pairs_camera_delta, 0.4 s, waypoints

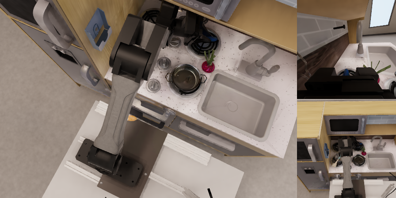R 216 -223 844, 98 12 14, -10 99 -9, 15. Camera 813, 0 -23 -97

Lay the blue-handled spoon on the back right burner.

position x=+6 y=+8 z=+5 rotation rx=-1.4 ry=-0.7 rz=+0.1 grip=-15
